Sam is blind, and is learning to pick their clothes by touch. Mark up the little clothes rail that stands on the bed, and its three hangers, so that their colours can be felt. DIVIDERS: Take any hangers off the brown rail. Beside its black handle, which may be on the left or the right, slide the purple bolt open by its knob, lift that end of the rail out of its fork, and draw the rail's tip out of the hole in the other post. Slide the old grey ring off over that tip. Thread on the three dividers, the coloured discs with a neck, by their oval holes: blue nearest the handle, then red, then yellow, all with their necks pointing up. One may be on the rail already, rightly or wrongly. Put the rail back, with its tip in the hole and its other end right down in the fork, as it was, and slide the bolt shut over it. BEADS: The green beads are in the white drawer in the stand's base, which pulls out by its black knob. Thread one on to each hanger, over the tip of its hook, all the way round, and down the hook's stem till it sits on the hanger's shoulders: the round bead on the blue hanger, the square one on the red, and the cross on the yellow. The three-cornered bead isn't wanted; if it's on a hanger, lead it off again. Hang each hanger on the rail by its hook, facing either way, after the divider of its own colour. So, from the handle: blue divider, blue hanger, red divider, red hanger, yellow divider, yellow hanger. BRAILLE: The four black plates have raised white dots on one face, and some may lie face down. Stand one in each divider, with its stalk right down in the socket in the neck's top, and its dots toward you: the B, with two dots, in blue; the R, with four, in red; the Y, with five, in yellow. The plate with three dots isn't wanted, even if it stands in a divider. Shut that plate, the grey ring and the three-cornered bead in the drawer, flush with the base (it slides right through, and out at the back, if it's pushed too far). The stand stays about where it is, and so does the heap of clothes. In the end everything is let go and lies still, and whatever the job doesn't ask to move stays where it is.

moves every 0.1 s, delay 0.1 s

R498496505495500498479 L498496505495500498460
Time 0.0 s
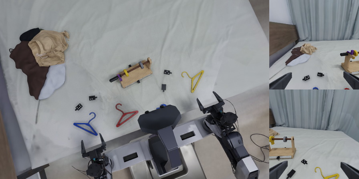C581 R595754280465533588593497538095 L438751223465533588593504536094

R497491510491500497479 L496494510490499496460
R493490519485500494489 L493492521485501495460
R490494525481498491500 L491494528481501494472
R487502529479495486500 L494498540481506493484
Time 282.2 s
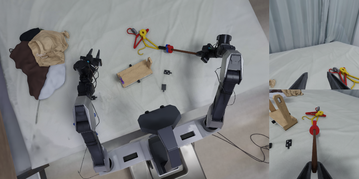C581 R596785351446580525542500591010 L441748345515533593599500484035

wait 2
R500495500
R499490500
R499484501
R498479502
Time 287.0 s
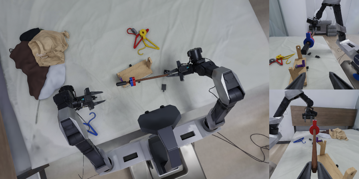C581 R539755308409538481479499598010 L454750278584547526530500405043

R468514485499492499491
R474513487499493499491
R486508493499496499491
R494504497
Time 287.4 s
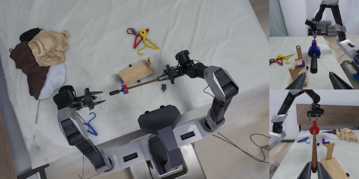C581 R528760303412539472470500595010 L454750278585547526530500405043

R498502500
R499502499
R499502498
R499502499
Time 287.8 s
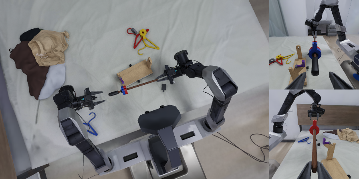C581 R527760303412539472469500595010 L454750278585547526530500405043

hold
hold
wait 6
L506505503
L511510505
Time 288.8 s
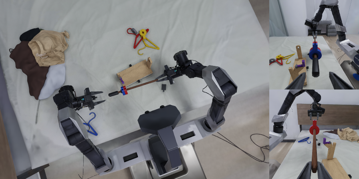C581 R527760302413539471469501595010 L454751278584547527530500405043

L519514505
L523515506
L526514506
L527513506
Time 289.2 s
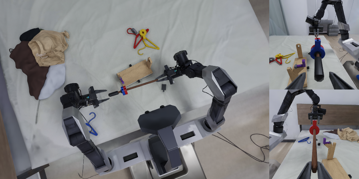C581 R527760302413539471469501595010 L460757282584547528532499405043

L524510505
L521507504501501499500
L512503501
L506500499
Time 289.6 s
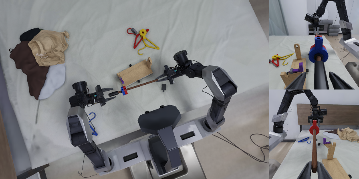C581 R527760302413539471469501595010 L468761284584546527531499405043

L502499499
hold
hold
hold
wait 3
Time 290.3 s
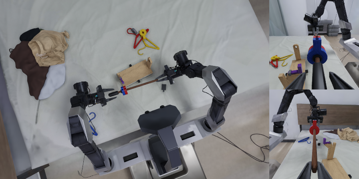C581 R527760302413539471469501595010 L468761284585546527531500405043

hold
L502501501
L505502501
L507502501
L507502501
L504501500
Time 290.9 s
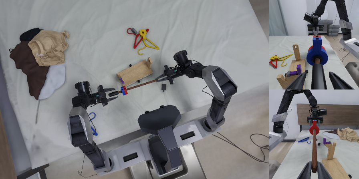C581 R527760302413539471469501595010 L470762284585546527531499405043

hold
L500500500500500500460
L500500500500500500460
L500500500500500500472
